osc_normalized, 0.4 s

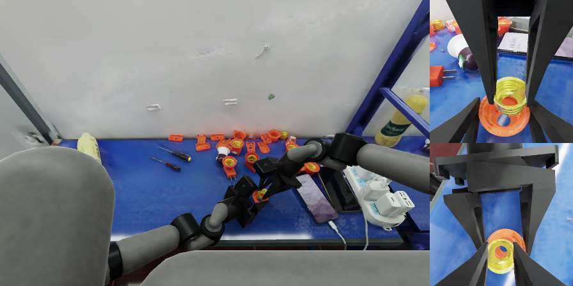R 384 -80 54, -25 52 -82, 91 42 -1, 24. L 386 -74 27, 49 -84 -25, -86 -50 -1, 46. Base. Camera 66 60 586, 69 0 -72, 0 -100 0

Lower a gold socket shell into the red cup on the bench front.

[-0.011, 0.006, -0.004, 0.003, 0.004, 0.004, 0.63, 0.000, 0.000, 0.000, 0.000, 0.000, 0.000, 0.15, 0.000, 0.000, 0.000]
